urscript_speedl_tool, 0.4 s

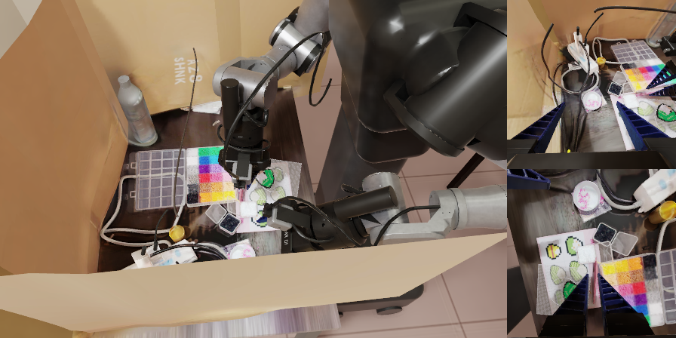R -27 768 469, -1 95 -31, -100 1 6, 19. L 10 717 295, -80 60 7, 8 -1 100, 103. Camera 827, 0 83 56, 100 0 0

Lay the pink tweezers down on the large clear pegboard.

speedl(in_tool([-0.097, 0.007, -0.005, -0.13, -0.05, 0.07]), a=5) # right
rq_move(206) # right
speedl(in_tool([0.000, 0.000, 0.000, 0.00, 0.00, 0.00]), a=5) # left
rq_move(0) # left
